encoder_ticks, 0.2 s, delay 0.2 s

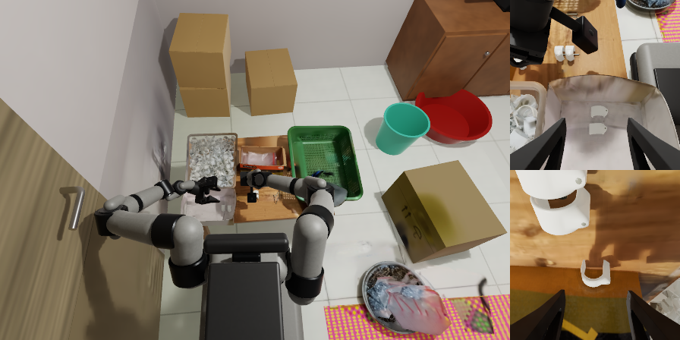R joints -48 16 -80 -71 -79 -10 -46, 504 -12 47, 50 1 -87, -1 100 0, 52. L joints -50 61 -79 -92 30 -16 -44, 368 135 143, 0 -75 -66, -100 0 0, 52. Camera -177 -12 1292, 50 -1 -86, -2 -100 0
1501,2233,1135,1235,1145,1937,1530,52,1475,2747,1146,1005,2391,1870,1552,52

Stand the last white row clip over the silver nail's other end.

1507,2225,1136,1248,1142,1934,1536,52,1475,2747,1146,1005,2391,1870,1552,52
